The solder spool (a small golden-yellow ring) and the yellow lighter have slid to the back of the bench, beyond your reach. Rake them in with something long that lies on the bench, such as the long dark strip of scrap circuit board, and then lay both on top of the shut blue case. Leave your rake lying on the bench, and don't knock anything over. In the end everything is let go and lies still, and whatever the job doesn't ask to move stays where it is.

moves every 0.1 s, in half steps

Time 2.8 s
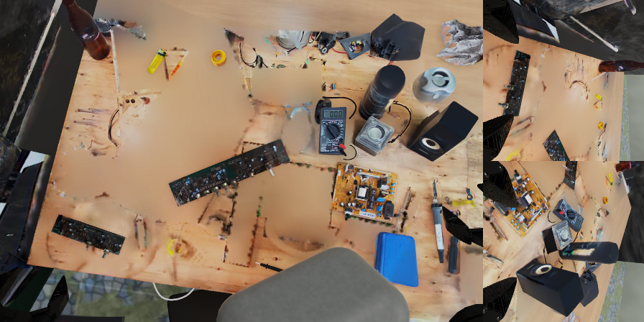C576 R620763300459559570586499551093e606705181 L399763261516558580598499482092e456708157

L515508512500506500500
L530514523500512500500
L562528544500526500500e454488497
L582538560498534502500e435488504
L604552569496544502500
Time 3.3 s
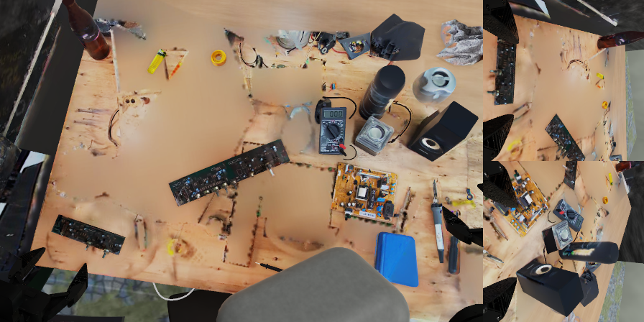C576 R620763300459559570586499551093e606705181 L412769271530558576593500463092e448708160

L615554578498548500500
L616552584498548500500
L614552584498548502500
L616550586498550502500
L614552586498550502500
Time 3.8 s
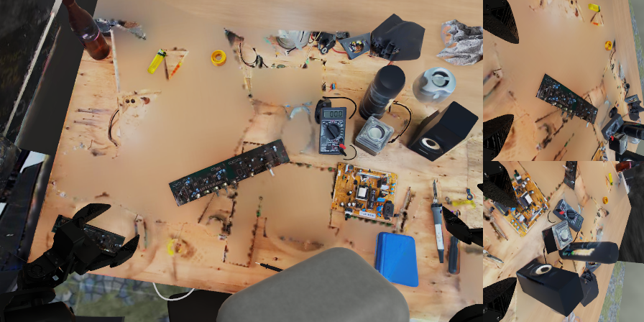C576 R620763300459559570586499551093e606705181 L441782291558560555569501427092e436714180

L608548581498546500500
L601546576498542500500
L584538565500536502500
L569530553500528502500
L549524535498520500500
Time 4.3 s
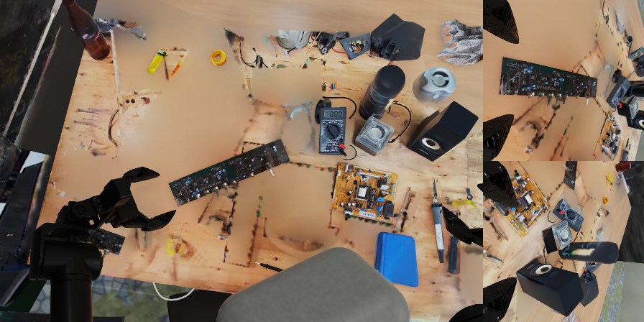C576 R620763300459559570586499551093e606705181 L462792307572561534542501409092e434717207

L536516526498514500500
L515508514498506500500
L506502505
hold
hold
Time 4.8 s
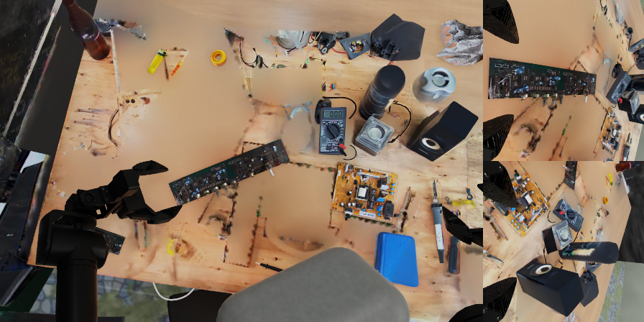C576 R620763300459559570586499551093e606705181 L465793310573561530538500408092e435717214

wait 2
L506512501
L510524503
L512534503
L512536505
L512538505500500502494
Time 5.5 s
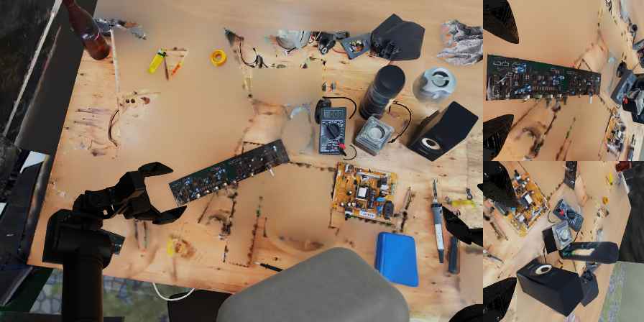C576 R620763300459559570586499551093e606705181 L467800311573561530538500408092e437717219

L512538505500500500494
L512532505500500500494
L508526505
L504514502500500500460
L500506500498498500460
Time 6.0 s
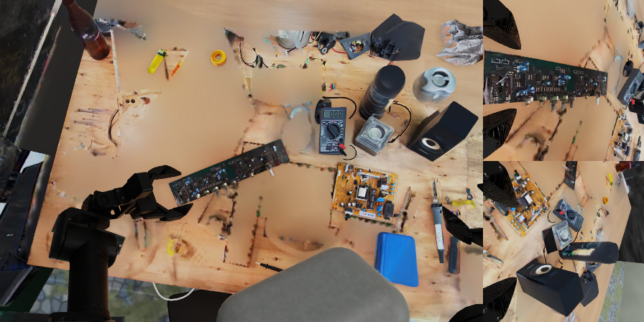C576 R620763300459559570586499551093e606705181 L469806311573561530538500407070e439716226

L500502500500498500460
L502498502500500500460
L500500502500500500460
L500500502500500500460
L500500502500500500460
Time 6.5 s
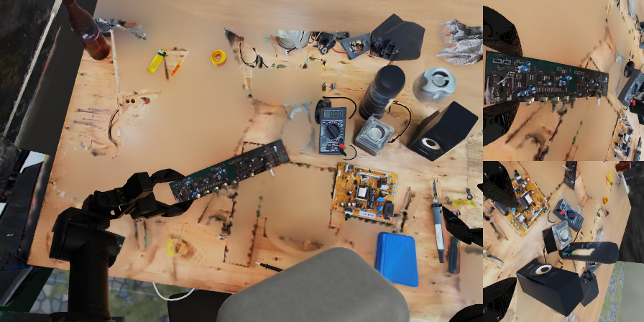C576 R620763300459559570586499551093e606705181 L469806311573561530538500408059e439716225

hold
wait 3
L500480502504500502490
L502460502
L504444519531502515490
L506438539556504528490
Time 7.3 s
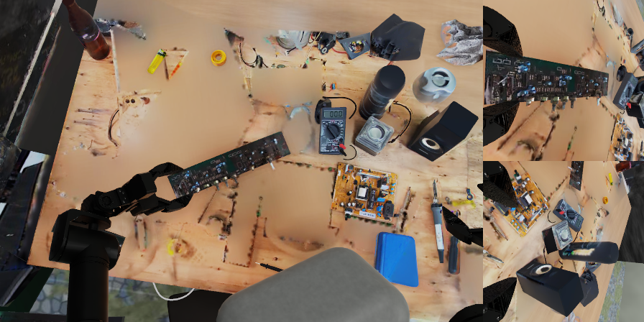C576 R620763300459559570586499551093e606705181 L470798315568562539537517409059e438718216

L514428544561506536490
L515422550558506542490
L520410560556506546490
L522406564551506549490
L525398567543508551490
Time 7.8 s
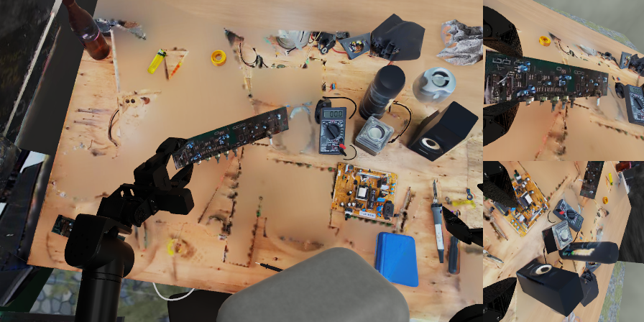C576 R620763300459559570586499551093e606705181 L472779331543560567513569429059e438719205

L525396569537508552490
L529394575533510554490
L529394575531510553490
L528394579527510555490
L528400579522510559490
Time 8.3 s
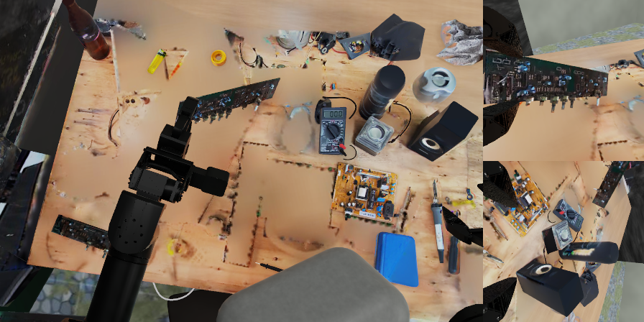C576 R620763300459559570586499551093e606705181 L476755349518558580467580450059e440719215

L532402586518512560490
L531408588514514562490
L529420593509516567490
L528430597507516571490
L528450601503518571490
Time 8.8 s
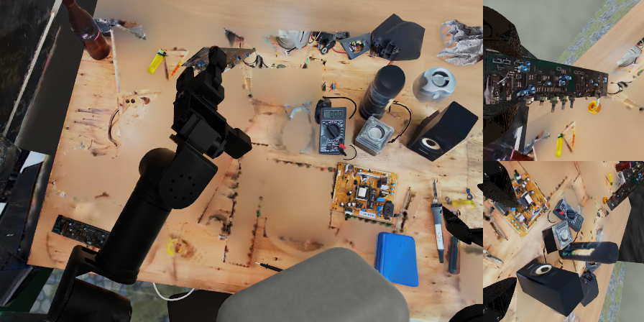C576 R620763300459559570586499551093e606705181 L482736372494554584420548464059e444709242

L528468603499520570490e530416624
L521490593496518564490e536414606
L518498582496516558490
L514504558496512540490
L510502539497508526490
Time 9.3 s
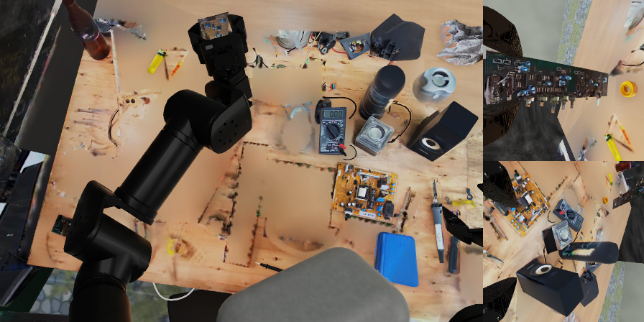C576 R620763300459559570586499551093e606705181 L487735391482551584403506475059e453693263

L500500520499504514490
L499498506
hold
hold
hold
L500512498
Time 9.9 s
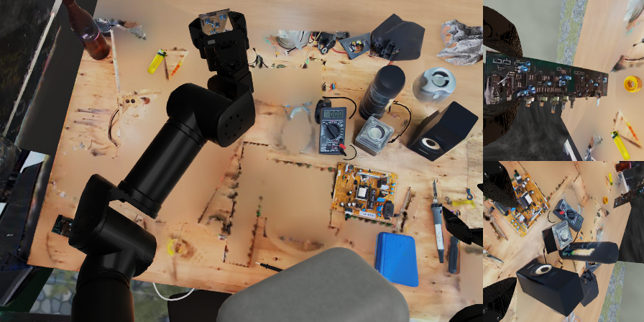C576 R620763300459559570586499551093e606705181 L487735393480550584403500477059e456691265

L503526494
L505540488
L508544485
L511528471
L514514457e470516483
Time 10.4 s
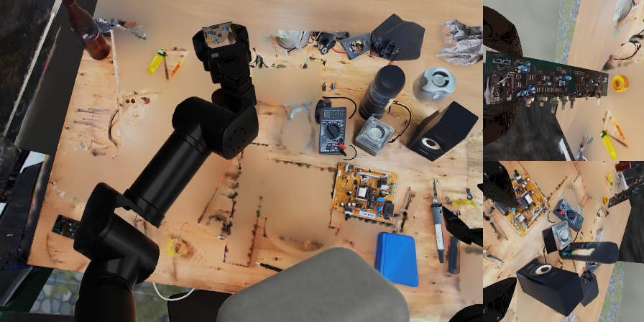C576 R620763300459559570586499551093e606705181 L489742388480551584403501476059e456694263

L517502451e463512484
L517498453500502502490
L521496446494500497490
L526496438490498497490
L527490434490498497490
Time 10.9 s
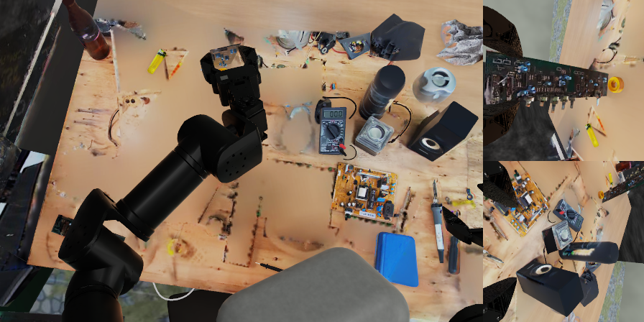C576 R620763300459559570586499551093e606705181 L493742376479554581403500475059e450697259

L529488431490498495490
L529490429490498495490
L529492431488498495490
L527492430488498495490e489506491
L527492430490496497490e491506491
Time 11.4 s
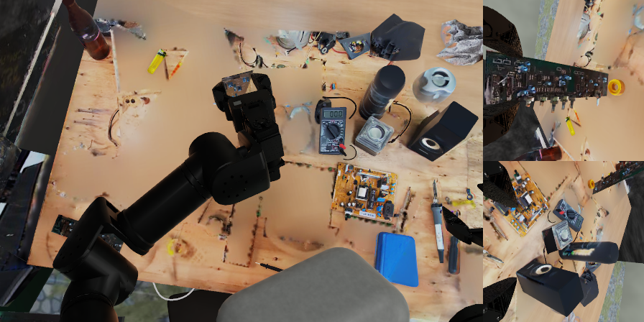C576 R620763300459559570586499551093e606705181 L500740356479564574404500472059e447701255

L527492430490498499490
L531494429488498495490
L529496433490498495490
L526496438490498495490
L521498448492498497490
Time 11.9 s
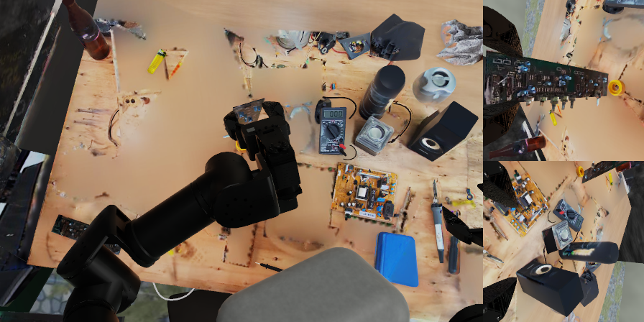C576 R620763300459559570586499551093e606705181 L506739340478571567405500470059e448704252

L518496458494498497490
L513498469e496498500
L510500477496500498490e494494503
L503498488
L500498496
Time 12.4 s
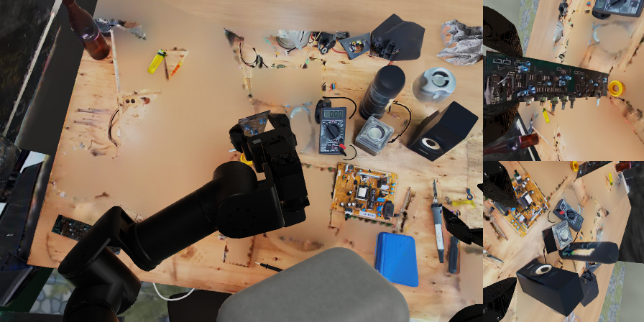C576 R620763300459559570586499551093e606705181 L508739334479573565405500469059e448704252

hold
hold
L495490514
L491482529
L476470558
L466464575
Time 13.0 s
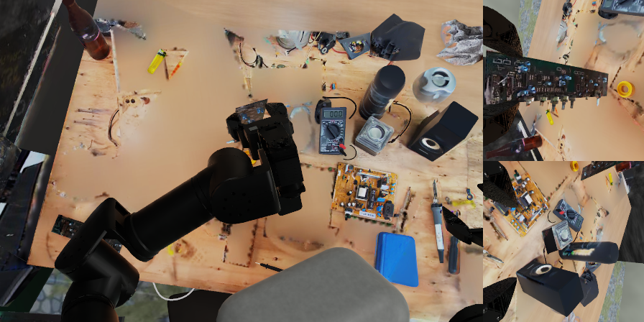C576 R620763300459559570586499551093e606705181 L507736339479574564405500470059e447701254

L442470581508492503490
L424484577512486505490
L413500570510486505490e471472513
L411502567510486505490e471472513
L409502567511486507490
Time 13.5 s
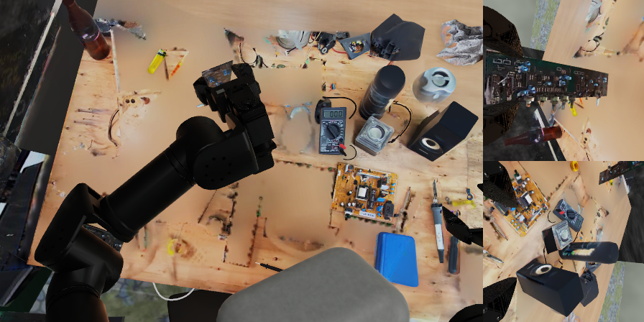C576 R620763300459559570586499551093e606705181 L487732360471567568408500460059e442694259

L413506566511486507490
L413508566509486507490
L415508568509486507490
L415508568511484507490
L419508566512486505490
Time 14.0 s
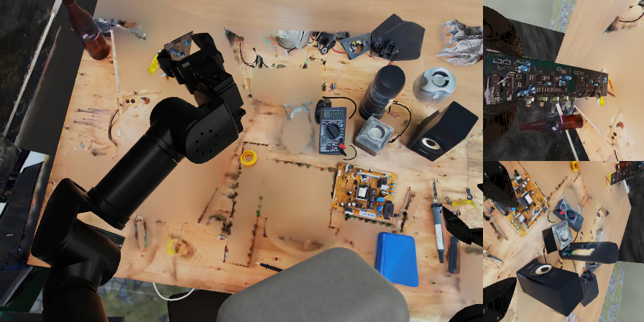C576 R620763300459559570586499551093e606705181 L466734377459558571414500450059e442690262

L426510561510488505490
L428508557507488507490
L443506549506490505490
L454504540506490503490
L467502527504494502490
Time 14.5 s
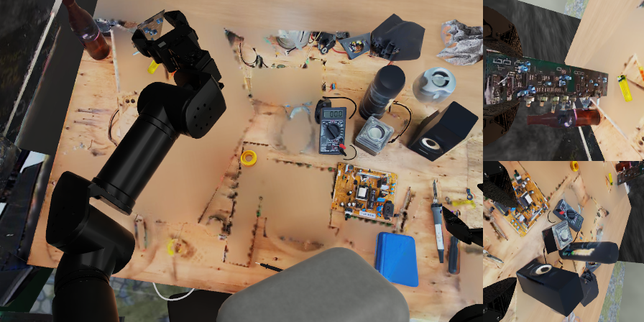C576 R620763300459559570586499551093e606705181 L452736390451552570418501443059e448687266

L476502518502496502490
L487500511
L496500504
hold
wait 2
L502512502
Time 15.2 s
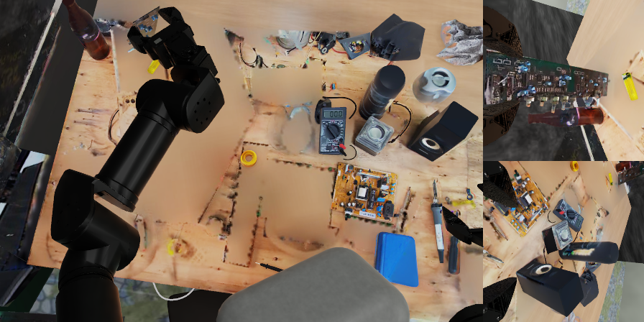C576 R620763300459559570586499551093e606705181 L450736392450551570419500441059e450686267

L504526502
L509536495
L509538491498502500490
L512522481494502497490
L509504473492500495490
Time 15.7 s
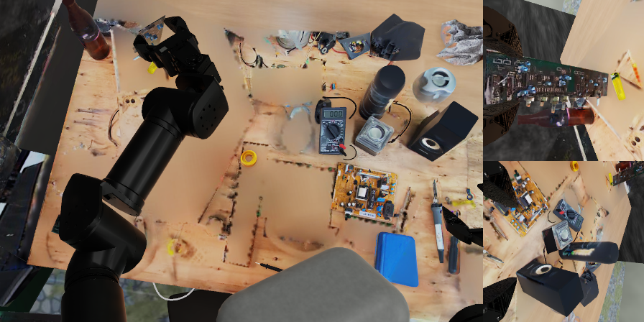C576 R620763300459559570586499551093e606705181 L452742389451553569418500442059e451688266

L513492471494500495490
L513494469494502495490
L522498456494504495490
L526496444494504495490
L535498431494506495490e451514471
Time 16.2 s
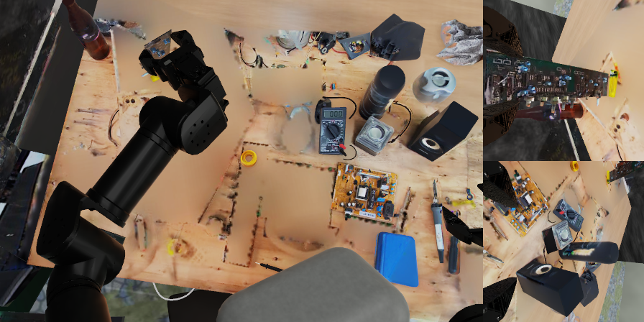C576 R620763300459559570586499551093e606705181 L457741378454558567418500443059e442691261

L538496425494506495490e451514469
L540496424494508497490
L542500422492508495490
L540500422492508495490
L540498422492508495490
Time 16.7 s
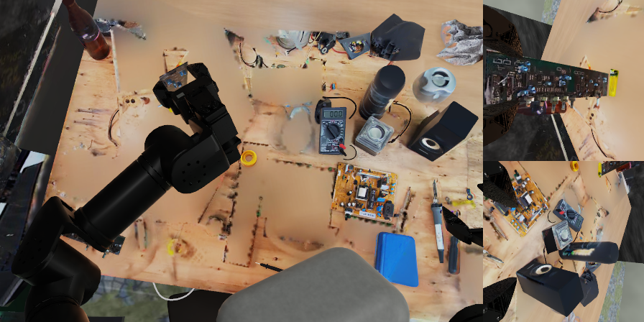C576 R620763300459559570586499551093e606705181 L467740358460564566414500448059e433695253

L538496423494506495490
L540496424494508495490
L540500422492510495490
L538500421492512497490
L538500419492516497490
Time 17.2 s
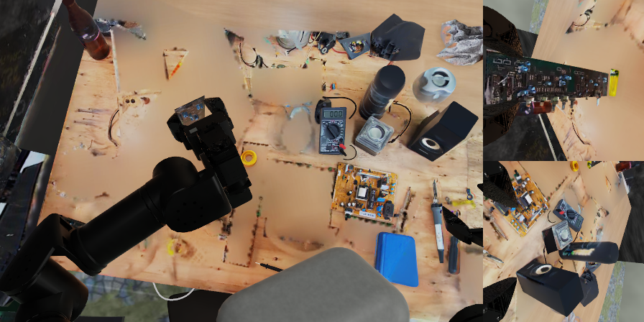C576 R620763300459559570586499551093e606705181 L476739339468569565410500455059e428698246

L538500419494520497490e476514461
L534500423494522497490e476512461
L531500429494520497490
L524498444496516498490
L521500450496514498490
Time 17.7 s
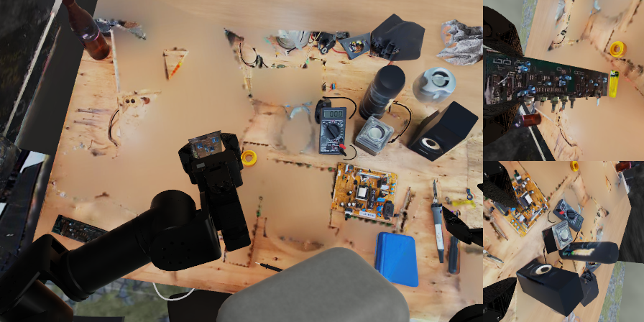C576 R620763300459559570586499551093e606705181 L484738322480572566404500471059e422699239

L516500463496510500490
L513500473496508500490
L505500486
L501502494
hold
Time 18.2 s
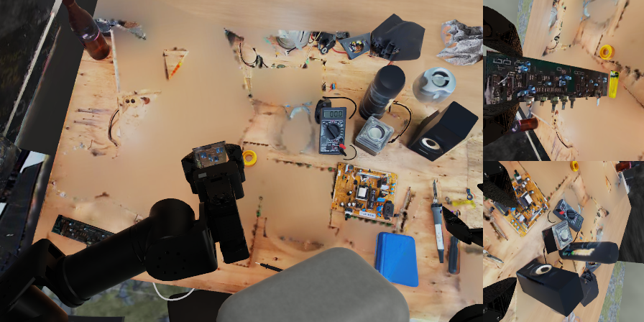C576 R620763300459559570586499551093e606705181 L486739318483573566403500475059e420699237

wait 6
L498482504508498501490
L495464510514498499490
L482468502516476478490
L466478495519456456490
L460506482518444441490
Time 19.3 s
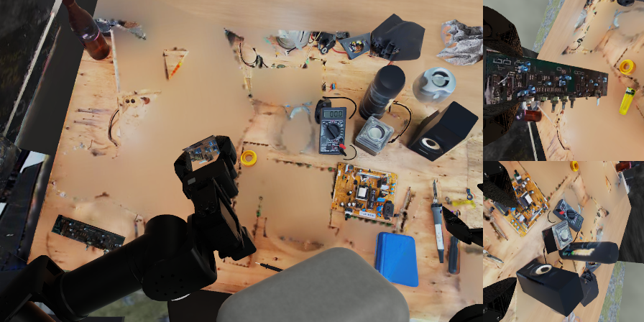C576 R620763300459559570586499551093e606705181 L481732319482567572414525456059e420703228

L456522480517440433490
L458550476515438429490
L458564480517438429490e557560389
L458590478515438431490e575556391
L454604475513436431490
